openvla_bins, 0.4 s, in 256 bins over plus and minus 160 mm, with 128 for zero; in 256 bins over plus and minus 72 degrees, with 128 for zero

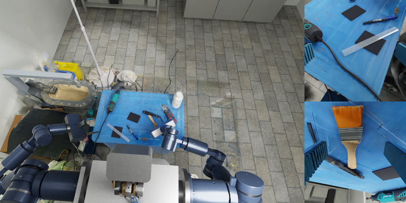R 32 175 1268, -25 6 97, -86 46 -25, 65. L -368 151 1170, 71 0 71, 41 81 -41, 92. Camera 1256, 2 -46 -89

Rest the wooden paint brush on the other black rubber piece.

130 129 130 128 128 128 175 128 128 128 128 128 128 255
